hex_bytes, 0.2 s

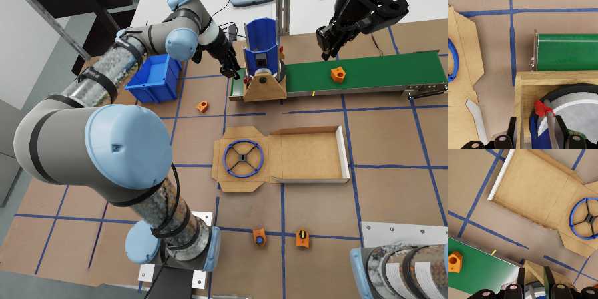R 171 477 471, -20 98 1, -89 -18 -42, 22. L -94 636 609, 30 95 -2, 7 0 100, 42. Camera 859, -20 89 42, 98 22 0

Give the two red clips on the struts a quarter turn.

5696C59177CD7CC582BFD800800800800800800867
